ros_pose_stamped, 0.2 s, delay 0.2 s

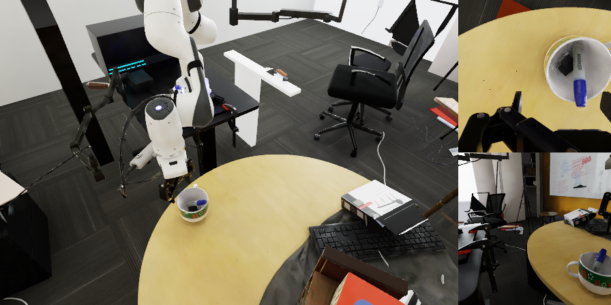R 552 -373 188, -1 1 -100, -43 90 1, 88. Camera 1113 -566 916, -59 42 -69, 58 82 0
pose: {position: {x: 0.5523, y: -0.3726, z: 0.1877}, orientation: {x: 0.219, y: -0.976, z: -0.006, w: 0.003}}
gripper: {position: 0.0879}

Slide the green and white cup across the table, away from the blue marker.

pose: {position: {x: 0.5539, y: -0.3737, z: 0.1857}, orientation: {x: 0.218, y: -0.976, z: -0.006, w: 0.003}}
gripper: {position: 0.0884}
